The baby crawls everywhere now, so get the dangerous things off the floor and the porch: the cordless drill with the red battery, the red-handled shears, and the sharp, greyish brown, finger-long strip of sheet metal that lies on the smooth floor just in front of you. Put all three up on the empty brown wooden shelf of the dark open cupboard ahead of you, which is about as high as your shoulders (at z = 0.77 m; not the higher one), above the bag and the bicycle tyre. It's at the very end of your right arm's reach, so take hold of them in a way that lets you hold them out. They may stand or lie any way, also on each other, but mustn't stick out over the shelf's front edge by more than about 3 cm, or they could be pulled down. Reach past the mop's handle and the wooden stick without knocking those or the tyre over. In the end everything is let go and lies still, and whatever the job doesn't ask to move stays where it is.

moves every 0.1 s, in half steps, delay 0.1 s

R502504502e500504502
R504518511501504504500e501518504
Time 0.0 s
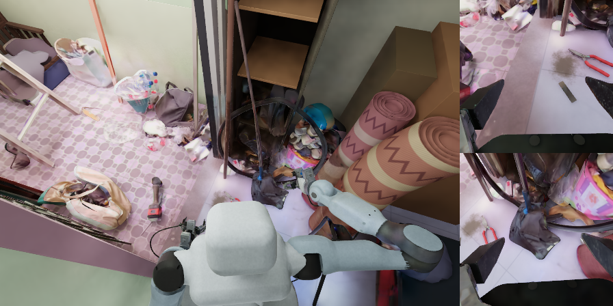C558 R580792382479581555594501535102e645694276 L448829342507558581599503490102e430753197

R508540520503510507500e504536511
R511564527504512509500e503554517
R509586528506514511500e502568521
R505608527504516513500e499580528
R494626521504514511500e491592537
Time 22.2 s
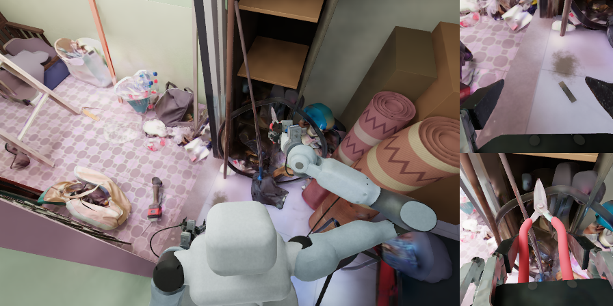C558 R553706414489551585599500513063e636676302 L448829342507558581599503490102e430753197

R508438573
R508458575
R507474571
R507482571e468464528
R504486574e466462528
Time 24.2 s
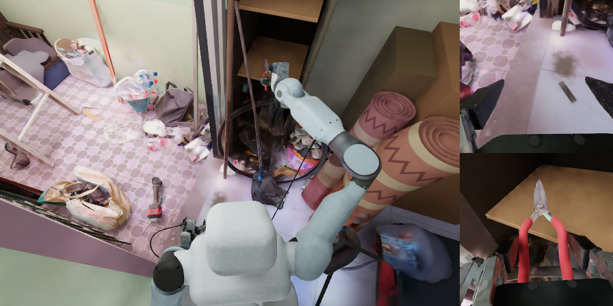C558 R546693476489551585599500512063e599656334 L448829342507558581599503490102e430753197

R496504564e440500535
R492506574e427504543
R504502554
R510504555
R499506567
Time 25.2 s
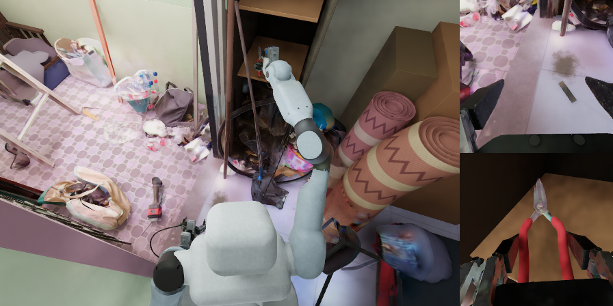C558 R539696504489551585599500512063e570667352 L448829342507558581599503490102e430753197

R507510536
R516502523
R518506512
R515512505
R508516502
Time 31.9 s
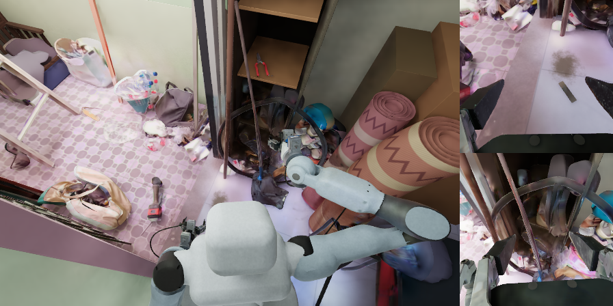C558 R554718405491551586599500511075e635665291 L448829342507558581599503490102e430753197

R495506493
R497506493
R500508492
R499506494
hold
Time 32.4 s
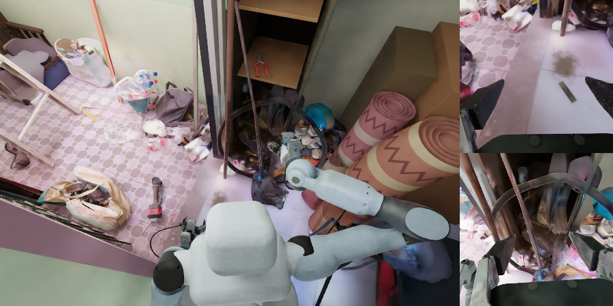C558 R554720403491551586599500511075e636667291 L448829342507558581599503490102e430754197

hold
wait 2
L501502504500502502500e502504502
L508508514499508504500e506516511
L513516527500514510500e514534521
L512526541499520514500e522550535
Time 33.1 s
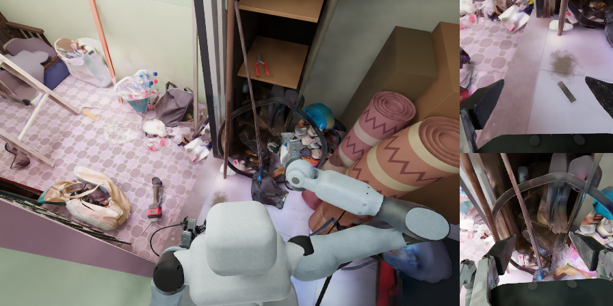C558 R554720403491551586599500511075e636667291 L450830345509558581598507484102e432758200

L515536550495522517500e525562548
L509544557492522521500e529568561
L509548561490524520500e533572570
L500552561486522520500e534570580
L490552561482516519500e534568588
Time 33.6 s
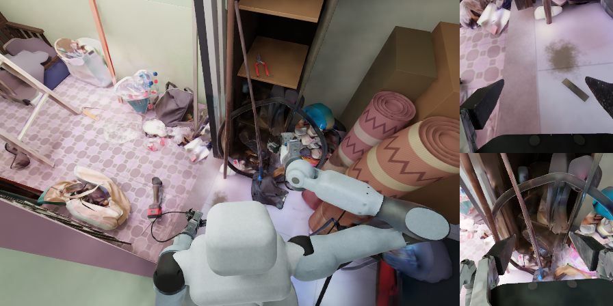C558 R553720403491551586599500511075e636667291 L453842357515568572589522460102e439773215

L486546561482512517500e535562592
L487538559481508515500e533552592
L486532550479506512500e530544589
L487522546484504509500e527534581
L489514539486500508500e522524567
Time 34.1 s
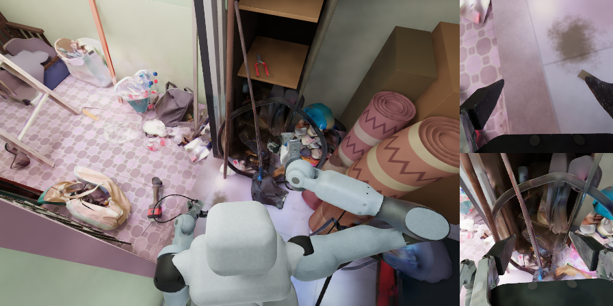C558 R553720403491551586599500511075e636667291 L450852370511581557582525449102e447785235

L493510527489498504500e516518552
L498502520494498501500e510510532
L498502508e503504515
hold
hold
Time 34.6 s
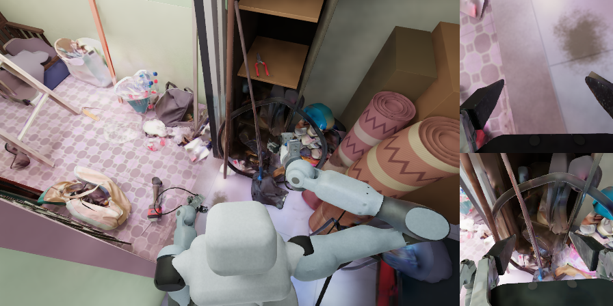C558 R553720403491551586599500511075e636667291 L449853374508585553582524448102e449788245

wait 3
L481504504499498504500e498502508
L431508519498492510500e497506526
L365510537497482518500e494510554
L301508547494474521500e493514580
L262504542490466522500e490512604
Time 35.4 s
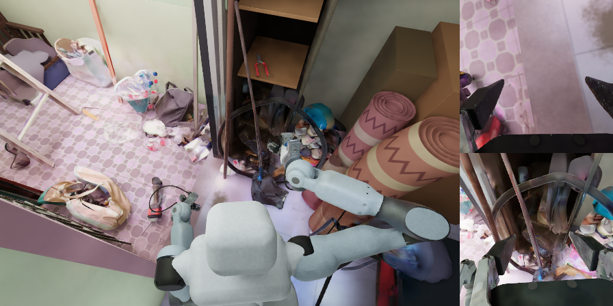C558 R553720403491551586599500511075e636667291 L425855379493587550584532456102e449789255

L244498526488458520500e489506620
L255500504486452511500e489496632
L285506483484450501500e489486641
L334516472482454488500e488474644
L390526471484458477500e487462640
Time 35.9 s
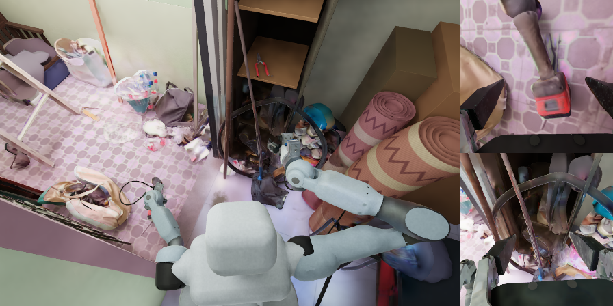C558 R553720403491551586599500511075e636667291 L367856378470591527593535486102e446787285

L447534482488464469500e487452630
L499536496490472466500e490448616
L536532515493480464500e493446600
L554524527496488467500e492450582
L553514531499492473500e495460560
